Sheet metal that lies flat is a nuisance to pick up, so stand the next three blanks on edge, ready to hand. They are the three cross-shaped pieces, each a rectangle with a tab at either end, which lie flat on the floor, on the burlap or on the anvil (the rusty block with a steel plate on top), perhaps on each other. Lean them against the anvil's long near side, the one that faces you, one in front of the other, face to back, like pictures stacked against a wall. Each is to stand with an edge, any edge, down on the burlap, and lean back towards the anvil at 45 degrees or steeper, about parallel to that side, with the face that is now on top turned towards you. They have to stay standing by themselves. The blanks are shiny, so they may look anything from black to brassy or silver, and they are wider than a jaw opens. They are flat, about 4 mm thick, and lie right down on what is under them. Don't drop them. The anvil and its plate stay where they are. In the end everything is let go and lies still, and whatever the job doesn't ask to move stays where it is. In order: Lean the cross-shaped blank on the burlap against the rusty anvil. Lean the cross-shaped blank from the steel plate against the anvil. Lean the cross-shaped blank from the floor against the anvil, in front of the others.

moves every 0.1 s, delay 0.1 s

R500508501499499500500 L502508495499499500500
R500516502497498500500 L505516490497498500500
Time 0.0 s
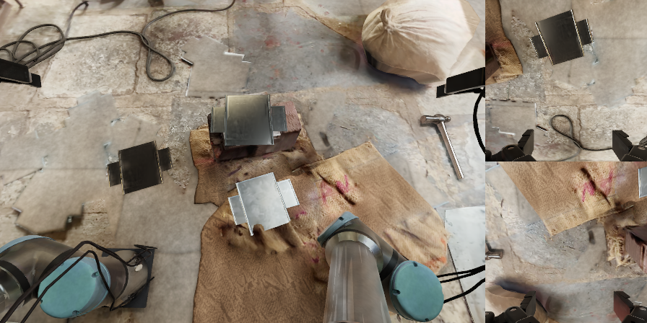C568 R607592325499590544400499499088 L391584326501587549400502500088

R496528503495497500500 L513529482495497500500
R492537505494496500500 L521539476493496500500
R481546505492495501500 L536549470492496499500
R471553505491494501500 L547556467491495499500
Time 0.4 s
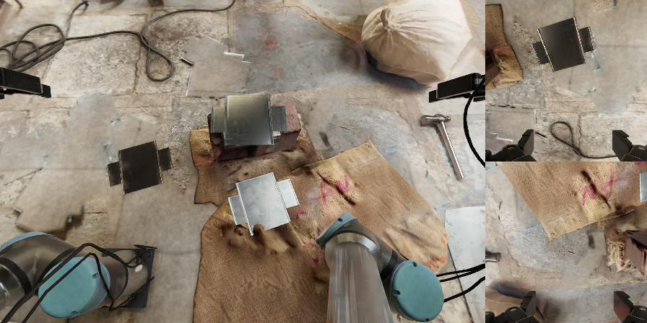C568 R606597326498591541400499497088 L394590323500589546400502497088

R459556503491493501495 L561560466490495498495
R449557502490493501495 L570562466490495498495
R441556500491493501494 L578561469490495498494
R435555498491493501490 L582560471490495498490
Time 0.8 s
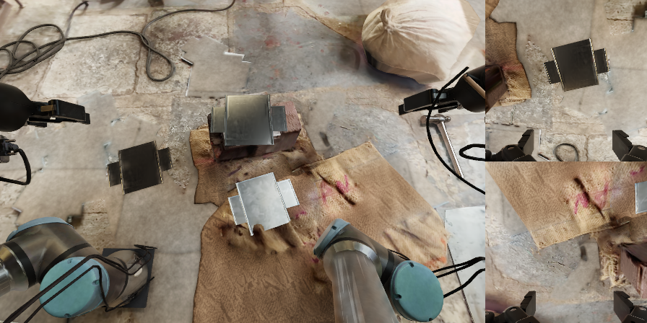C568 R597610327495594534400497492085 L408604315500592539400503493086

R431553495491493501500 L586559474490495498500
R429551493491493501500 L588558476490495497500
R427550490491494501500 L590558479490495497500
R426550489491494501500 L592557481490495497500
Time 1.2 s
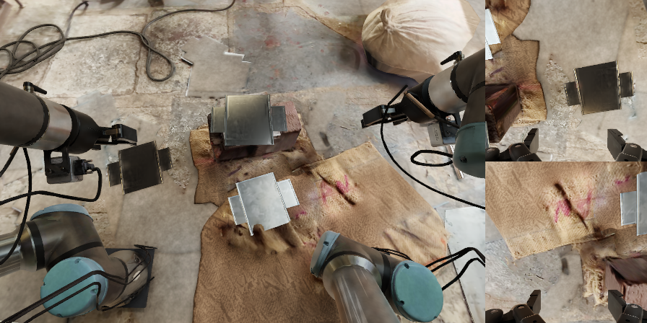C568 R581623326492596526401496486078 L428618309501595531401505489078

R425550486491494501500 L593557483491495497500
R425550485491494501500 L593557484491495497500
R426551483491494501500 L593558486491495496500
R427552481491494500500 L593560487490495496500
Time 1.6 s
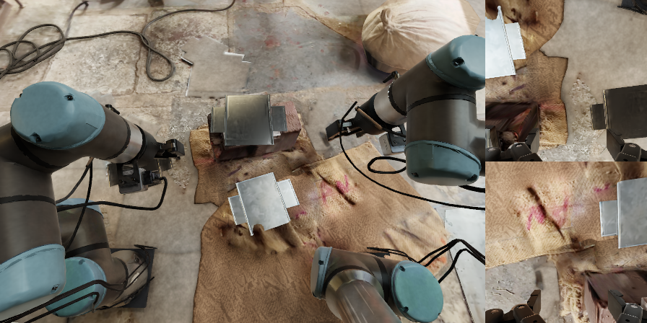C568 R563635323490598518402493482078 L450632305502597523402506484078

R429555479491493500500 L591562488490494496500
R432557477491493500500 L589565489489494496500
R440559476490493499500 L582566489489494496500
R447560476490493499500 L575566489489494496500
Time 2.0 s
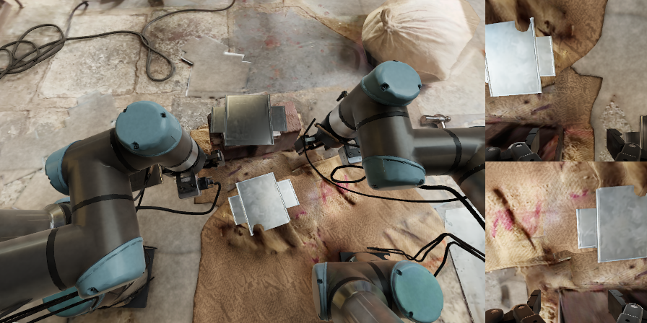C568 R546648318489599510403491477078 L472646303505599515403508479078

R460557478490494499500 L561562488490494496500
R470554481491494499500 L549558488491494496500
R481545485493495499500 L534548489492495497500
R489537489494496499500 L523540490494496497500
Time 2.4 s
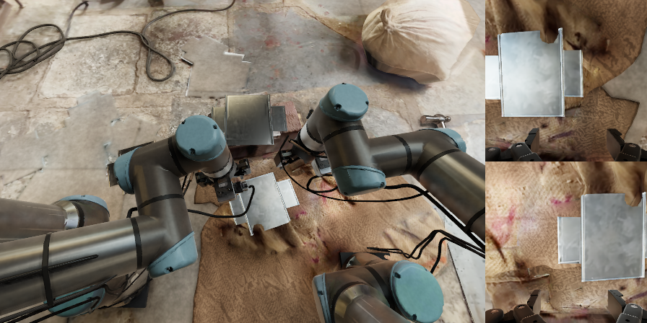C568 R536662313489599502404490473078 L488661300508599507404509473078

R495526493496497499500 L513527493496497498500
R498516495497498499500 L507517495497498499500
R499509497 L504509497
R499505499 L502505498
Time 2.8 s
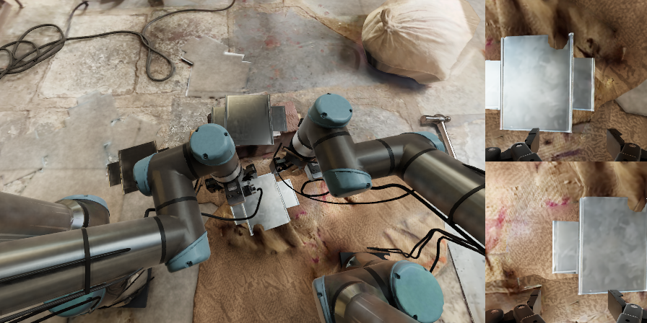C568 R534669311490599497405490470078 L492668299509599503405510470078

R499502499 L501502499
hold
hold
hold
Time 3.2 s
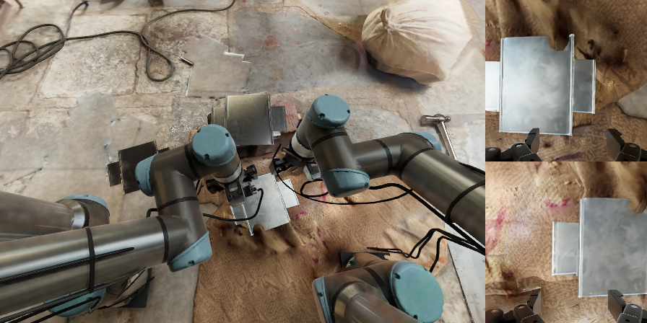C568 R534670311491600496405490470078 L493669298509600503405510469078

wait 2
R502504494 L501504494
R503509488 L503509487
R506517479 L505517477
R507523471 L506524469
R508530468 L506531467
R508535468 L506536466
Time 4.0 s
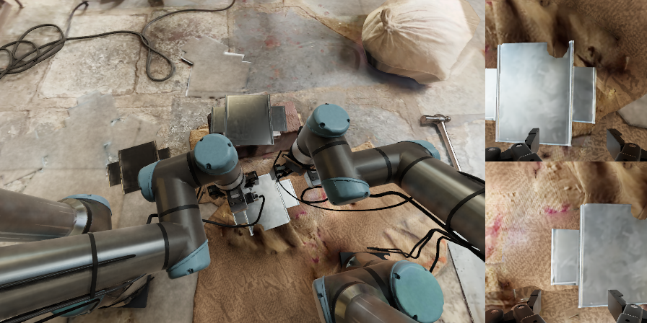C568 R534673306491600496405490470078 L494673294510600503405510469078

R507538473 L505538472
R506539479 L504539477
R504538486 L502539485
R503537491 L501538491
